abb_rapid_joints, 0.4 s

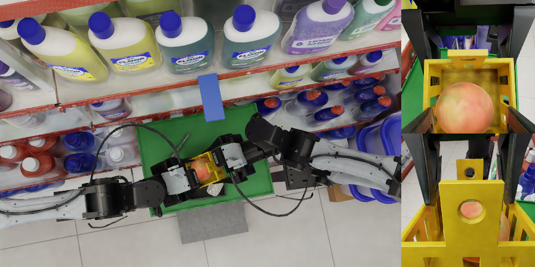R joints 62 57 20 4 -37 -20, 44 -12 125, -21 88 -43, 97 23 -1, 74. L joints -90 41 24 -16 -12 -7, 34 35 148, 21 -83 -52, -97 -23 -1, 58. Camera -4 23 1370, 11 -1 -99, -13 -99 0
T_ROB_R: MoveAbsJ [61.7,57.0,20.2,4.0,-37.2,-20.4], vmax, fine, tool0;
T_ROB_R: g_MoveTo 73.8;
T_ROB_L: MoveAbsJ [-90.4,41.1,24.3,-15.6,-12.1,-6.6], vmax, fine, tool0;
T_ROB_L: g_MoveTo 58.1;

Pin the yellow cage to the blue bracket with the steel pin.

T_ROB_R: MoveAbsJ [61.9,57.0,20.2,4.4,-37.5,-20.4], vmax, fine, tool0;
T_ROB_R: g_MoveTo 32.9;
T_ROB_L: MoveAbsJ [-92.3,36.7,31.8,-26.1,-13.9,-8.4], vmax, fine, tool0;
T_ROB_L: g_MoveTo 58.9;
